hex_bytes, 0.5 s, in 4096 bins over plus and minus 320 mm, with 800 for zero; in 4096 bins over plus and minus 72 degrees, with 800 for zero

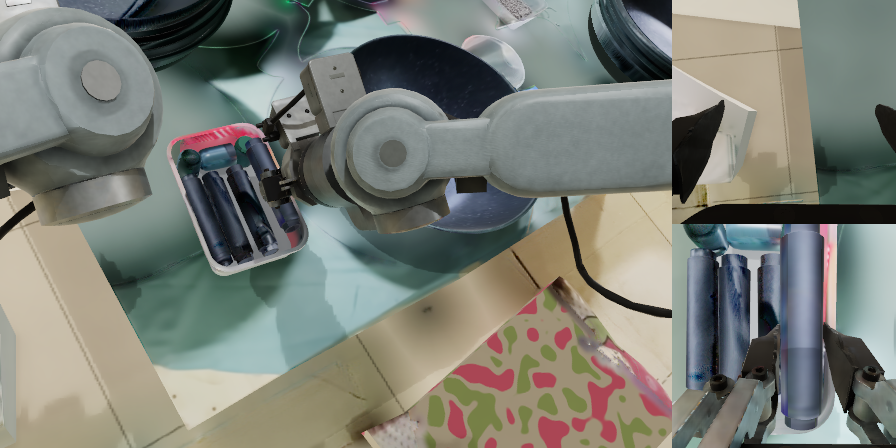R 119 626 387, -13 91 40, 90 -7 44, 26. L -117 550 319, -20 90 38, 89 0 46, 92. Camera 701, 26 84 47, 95 -30 0

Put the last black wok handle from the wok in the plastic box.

7BD80D8737FC80080AD72800800800800800800001
